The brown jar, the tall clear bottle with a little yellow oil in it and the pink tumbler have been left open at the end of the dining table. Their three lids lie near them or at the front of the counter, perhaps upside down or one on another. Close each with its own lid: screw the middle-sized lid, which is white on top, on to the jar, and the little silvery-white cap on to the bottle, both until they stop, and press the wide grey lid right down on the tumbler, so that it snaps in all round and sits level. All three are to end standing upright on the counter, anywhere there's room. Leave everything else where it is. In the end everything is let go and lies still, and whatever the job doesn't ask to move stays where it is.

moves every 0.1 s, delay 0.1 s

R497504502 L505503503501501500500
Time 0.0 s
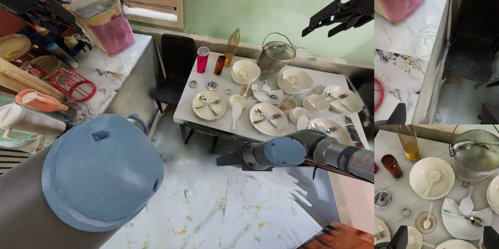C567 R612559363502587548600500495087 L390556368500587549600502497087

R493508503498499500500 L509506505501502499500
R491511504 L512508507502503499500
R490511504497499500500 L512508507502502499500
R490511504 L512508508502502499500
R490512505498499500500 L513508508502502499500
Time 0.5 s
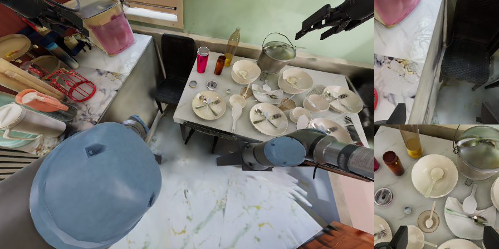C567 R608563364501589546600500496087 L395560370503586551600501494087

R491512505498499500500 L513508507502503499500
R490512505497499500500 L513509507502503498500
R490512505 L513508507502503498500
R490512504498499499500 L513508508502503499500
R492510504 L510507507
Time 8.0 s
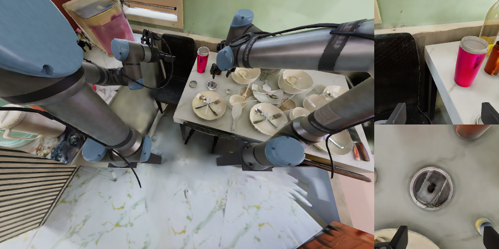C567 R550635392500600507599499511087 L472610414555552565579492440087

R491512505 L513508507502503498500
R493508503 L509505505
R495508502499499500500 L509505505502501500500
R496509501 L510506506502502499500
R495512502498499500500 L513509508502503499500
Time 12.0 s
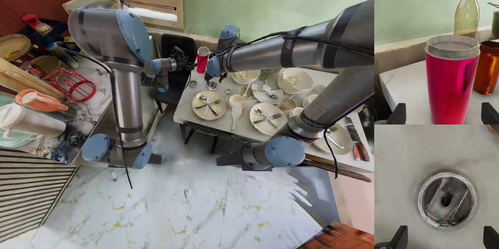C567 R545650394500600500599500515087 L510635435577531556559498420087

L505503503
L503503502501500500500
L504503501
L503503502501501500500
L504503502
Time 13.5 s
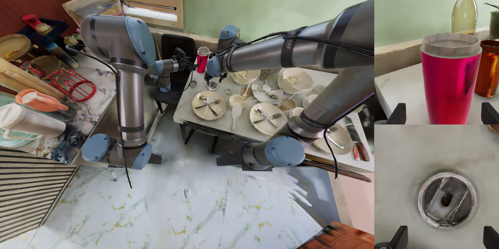C567 R545650394500600500599500515087 L514638437579528555557500418087

L502503501500501500500
L502502501
L502502501
hold
hold
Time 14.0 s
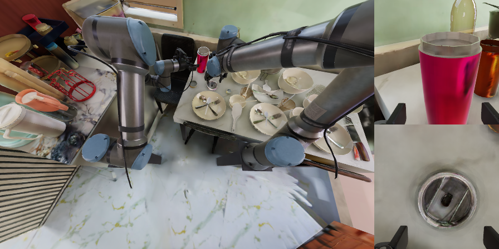C567 R545650394500600500599500515087 L515638438579528554557500418087

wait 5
R501505500 L503501500
R502511500 L506502500
R503516501 L509503501
R503517501 L510503502
R503517501 L511503503
R502516500 L510503502
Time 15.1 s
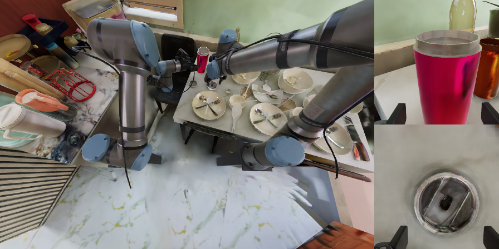C567 R545655394500600500599500515087 L519639438579528554557500418087

R502511500 L507502501
R501509501 L506503503
R501508503 L507503505
R501510503 L509503506
R501509503 L508503505
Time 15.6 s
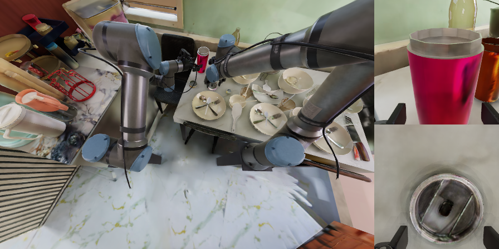C567 R546660395500600500599500515087 L522641440579528554557500418087

R500507503 L507503504
R500507503 L506502504
R500504504 L505502503
R499503505 L505502503
R499501506 L504502503
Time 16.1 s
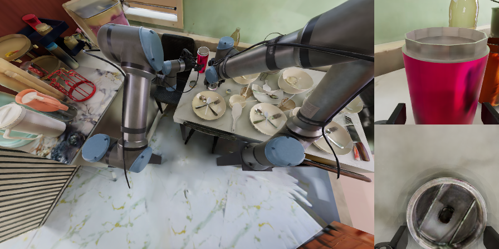C567 R545662396500600500599500515087 L525642442579528554557500418087

R500502505 L504501503
R500501505 L504501503
R500501504 L504501502
R500501504 L503501502
R501502503 L502501502
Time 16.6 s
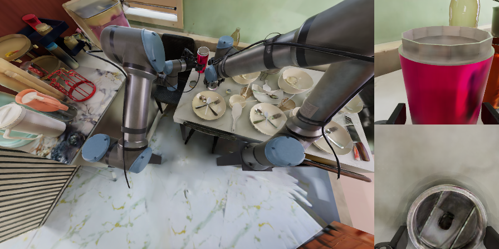C567 R545662398500600500599500515087 L527642443579528554557500418087

R500502503 L502501502
R500501503 L503501502
R500501503 L503501501
R501501503 L502501501
R500501503 L501501501
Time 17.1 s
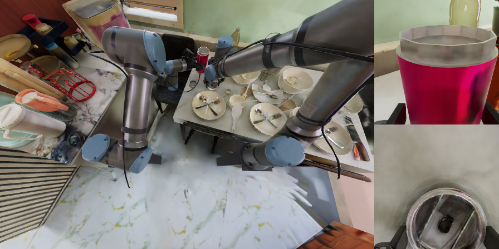C567 R545663398500600500599500515087 L528643443579528554557500418087

R500501503 L501501501
R500501503 L502501501
R500501503 L502501501
R500501504 L502501502
R500501504 L502501502
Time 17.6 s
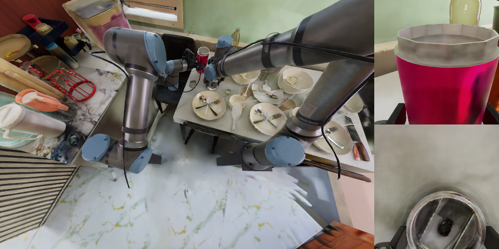C567 R545663400500600500599500515087 L528643444579528554557500418087

R500501504 L503501502
R501501502499500500484 L502500501501500500479
R501501501499500500484 L501500500501500500479
R501501501499500500485 L500500500501500500480
L500500500500500500485
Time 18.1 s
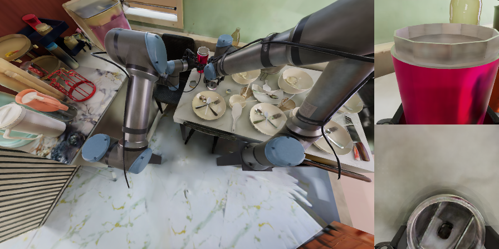C567 R545662400500600500599500515086 L529643444579528554557500418081

L500500500500500500485
L500500500500500500485
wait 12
R500494501
R500486501501499500490
R498467505502496500490
R496454509504493501490
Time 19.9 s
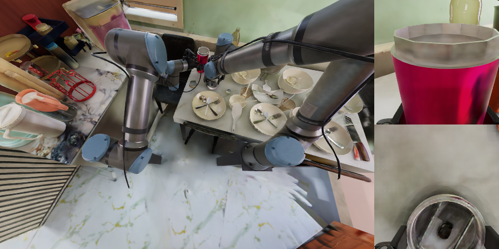C567 R545658401500600500599500516086 L529643444579528555557500418081

R492443516505491502490
R491442519506490502490
R489441523505490502490
R489442524505491501490
R487445529505491502490
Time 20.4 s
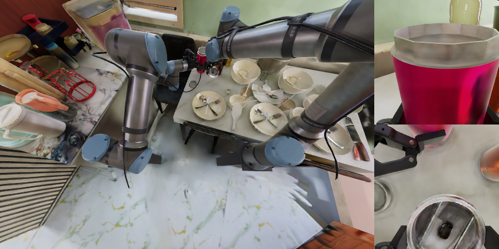C567 R541632409497600507595501531086 L529643444579528555557500418081

R487448532506490502490
R485457538505489502490
R484466541505489501490
R489482530503493501490
R495493515502497500490
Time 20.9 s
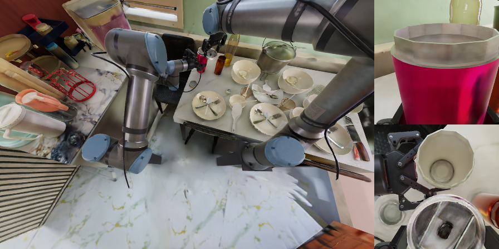C567 R534614425493599514589500545086 L529643444579528555557500418081

R499500504
R499499504
R498499503500499500490
R499499503
R499499503
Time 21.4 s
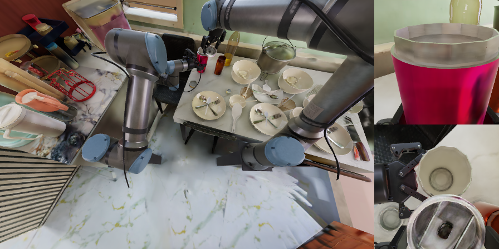C567 R534614427493599515589500546086 L529643444579528555557500418081

R499499503
R499499503501499501490
R499499503
R499499503
R499498503
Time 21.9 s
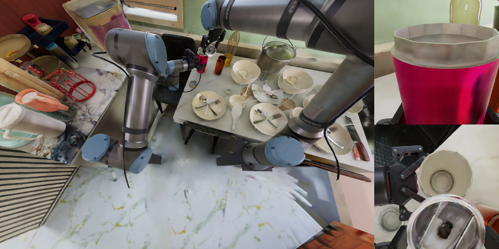C567 R533613428492598515588500547086 L529643444579528555557500418081

R500499503
R500500503
R500500502
hold
hold
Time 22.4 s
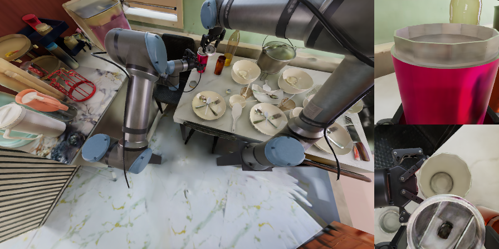C567 R533613428492598515588500547086 L529643444579528555557500418081

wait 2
R498503505
R495506510
R494508513
R494508513
R494508513
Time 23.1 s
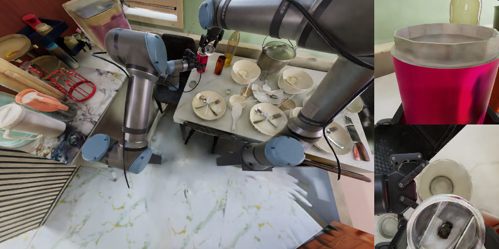C567 R531615432492598515588500547086 L529643444579528555557500418081

R493508513
R494507513
R494507512
R496505510
R495505509
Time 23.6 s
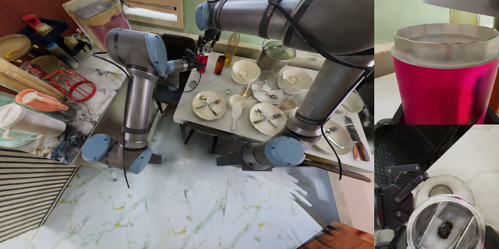C567 R529619438492599515588500547086 L529643444579528555557500418081

R495503509
R495504509
R496503508
R496503507
R496502507
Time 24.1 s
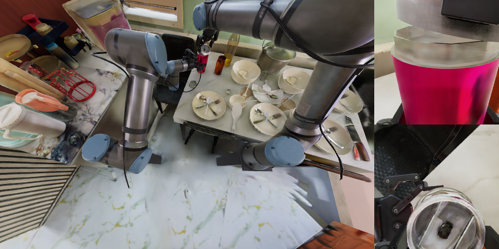C567 R527620442492598515588500547086 L529643444579528555557500418081

R497501505
R499502503496499498490
R500502501493499496490
R500503501490500494490
R500504500489500494490
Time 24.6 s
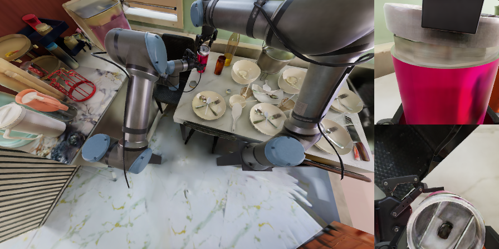C567 R526621443496600508588500548086 L529643445579528555557500418081

R500505500492500496490
R500505500496500498490
R500504500
R500504500
R500504499
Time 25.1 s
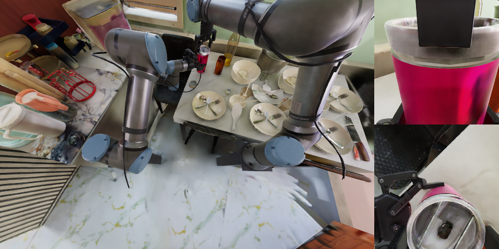C567 R526623443500600500588500547086 L529643445579528555557500418081

R500505500
R500505500
R500504500
R500503500
R500503500
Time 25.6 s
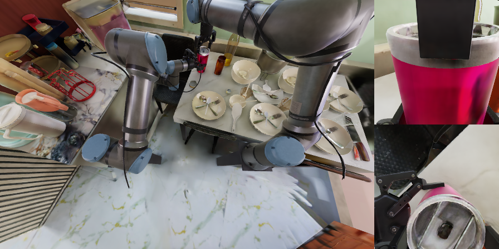C567 R526624443500600500588500547086 L529643445579528555557500418081

R500504500
R500505499
R500506499
R500506499
R500507499
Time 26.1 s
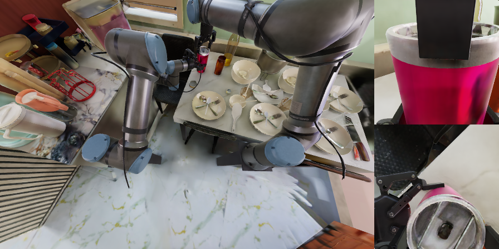C567 R526624443499600501588500547086 L529643445579528555557500418081

R500508499
R500509499
R501508499
R501508499
R501507498
R501506498
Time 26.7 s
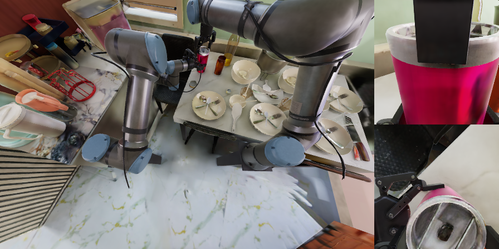C567 R526625443499600501588500547086 L529643445579528555557500418081

R501506498
R501506498
R501506498
R501506498
R501503499498500499514 L500500500
R500500500 L500501500
hold
R500500500
R503500496
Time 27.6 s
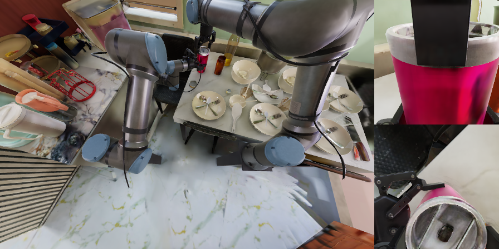C567 R526625443500600499588500547087 L529643444579528554557500418081

R505500492
R507500487
R507499487
R507499488
R507499488
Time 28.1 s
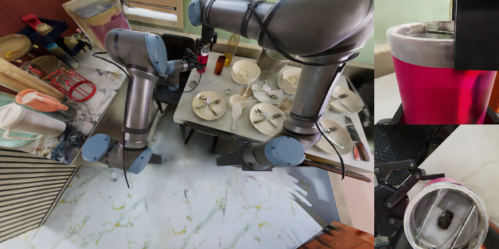C567 R529625438500600499588500547087 L529643444579527554556501417081

R507498487
R508498485
R508498485
R507499485
R504499490
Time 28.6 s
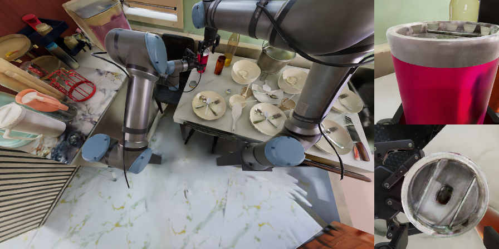C567 R533625432500600499588500547087 L529643444579527554556501417081

R505499491
R506499490 L500500500
R508499486 L499499500
R509499486
R509499486 L499498500
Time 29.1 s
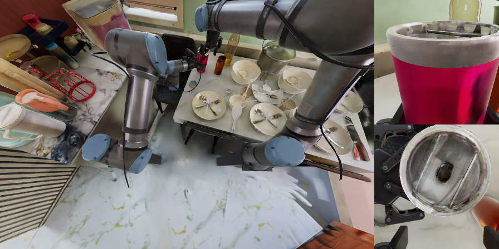C567 R535625427500600499588500547087 L529643444579528554556500417081

R509499486 L499497501
R509499486 L499497501
R507499489 L499496501
R508500489500500500461 L498494501500498500490
R509500489500500500461 L496492501500497500490
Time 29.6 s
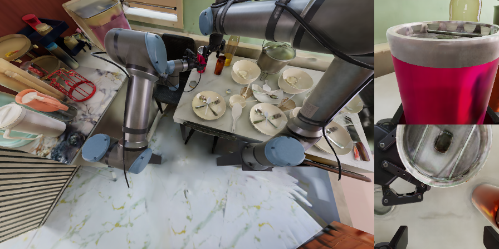C567 R539626421500600499588500547086 L529643444579528555557500418081

R511501487500500500463 L496491501500496500490
R510501488500500500479 L496490501501496500490
R510502488500500500495 L496490501501496500490
R510501488 L496490501501496500490
R511502487 L496491501500497499490
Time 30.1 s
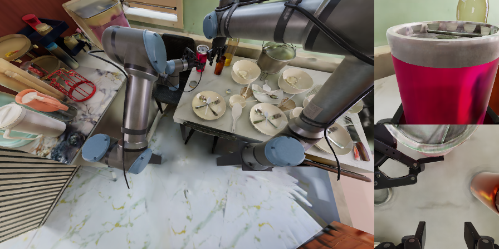C567 R544627415500600499588500547049 L527641445575528559562500421081

R509501489 L497491501
R509502489 L494492502501497499490
R509503490 L490492503501495500490
R511504488 L487492503501493500490
R511504489 L487491502500494500490
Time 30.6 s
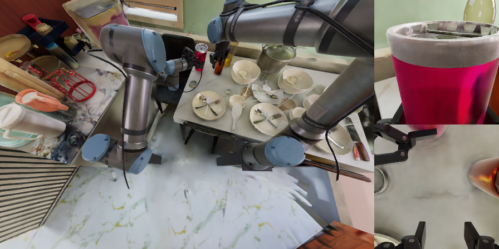C567 R548628410500600499588500547049 L524639446572528564567500425081

R511503488 L488491502501494500490
R511504489 L488491503501494500490
R511504488 L487492504501494500490
R510503490 L489492502500495499490
R510503490 L488493502500495499490
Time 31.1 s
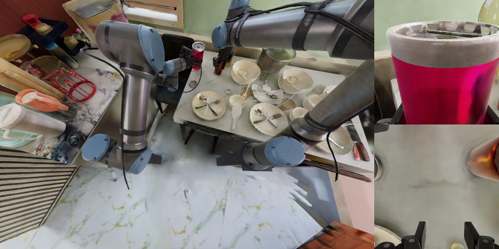C567 R553630405500600499588500547049 L518637447566528570573500432081

R510504491 L485493503501494499490
R511505489 L483493504501494500490
R511505489 L483493504501494500490
R512505489 L483493504500494500490
R512505489 L483494504500494500490
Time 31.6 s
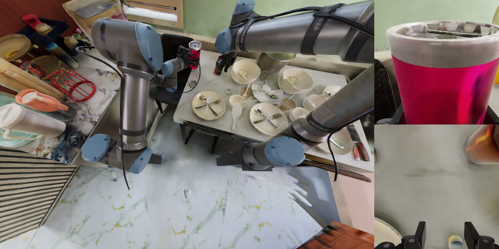C567 R557633400500600499588500547049 L512636448559528576579500438081

R511505489 L483493504500494500490
R509504491 L486493503501494500490
R509504491 L486493503501494499490
R510505491 L485494503501494499490
R511505489 L483494503501495499490
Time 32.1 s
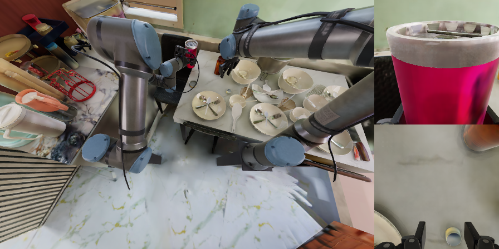C567 R562635396500600499588500547049 L505634449552528581584500446081

R511505490 L482494504501494500490
R511505489 L482494504501494500490
R511506490 L483494504500494500490
R511506489 L483494503500494500490
R511505490 L484494503500494500490
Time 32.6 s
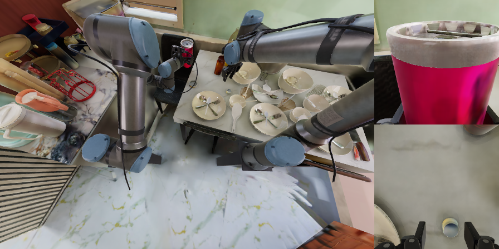C567 R567638391500600499588500547049 L497633451545528585589500453081

R510505491 L483495503501494500490
R508504493 L483495504501495499490
R507505493 L482495504501494499490
R507505493500500499500 L483495504500494499490
R508505493 L483494503501494500490
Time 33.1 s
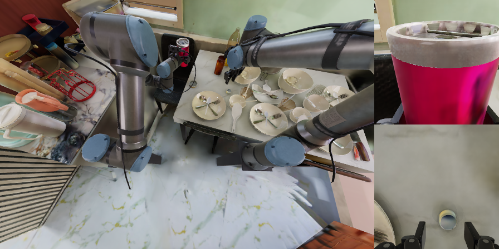C567 R570641387500600499588500547049 L490633452537528589592500462081

R508505493 L483494504501494500490
R507505493 L482495504501494500490
R507505493 L483495504500494500490
R505504495 L483495503500494500490
R503503497 L483495503501494499490
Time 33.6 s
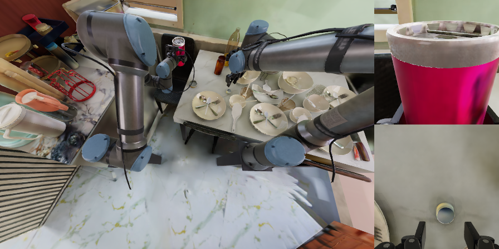C567 R573643384501600498588500547049 L483632454529528592595500470081

R501502499 L482495503501494499490
R502502499 L482495504501494499490
R502503498 L482497503500494500490
R502503498 L482495504500494500490
R502503498 L483495503500494500490
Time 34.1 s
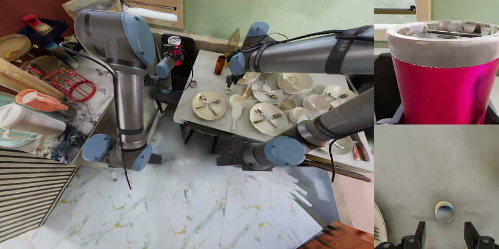C567 R574644384501600499588500547049 L475632455520527594598500479081

R501502499 L484495504500495500490
R501502499 L484496503501494500490
L483496504501494500490
L482496503501494499490
L483497503500494499490
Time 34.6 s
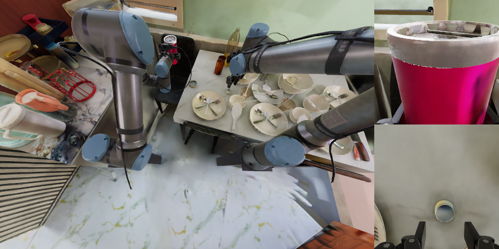C567 R574644384501600499588500547049 L468631457512527596599500488081

L482497503500494500490
L483496504500494500490
L483495504501494500490
L484494504501494500490
L484494503501494500490
